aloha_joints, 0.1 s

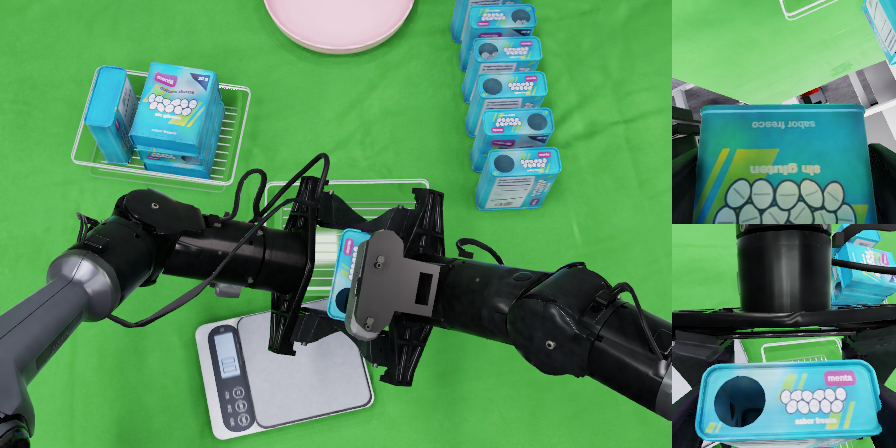R joints 45 81 -51 25 17 -59, 260 -8 230, 41 63 -66, 91 -25 33, 81. L joints -24 105 -60 -76 53 -39, 276 -17 177, -5 -84 -55, 91 -27 33, 81. Camera 12 29 948, 38 -3 -92, -8 -100 0
[-0.419, 1.824, -1.042, -1.322, 0.925, -0.682, 0.81, 0.794, 1.412, -0.885, 0.436, 0.302, -1.029, 0.81]

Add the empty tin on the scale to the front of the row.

[-0.419, 1.824, -1.042, -1.322, 0.925, -0.682, 1.00, 0.794, 1.412, -0.885, 0.436, 0.302, -1.029, 0.74]
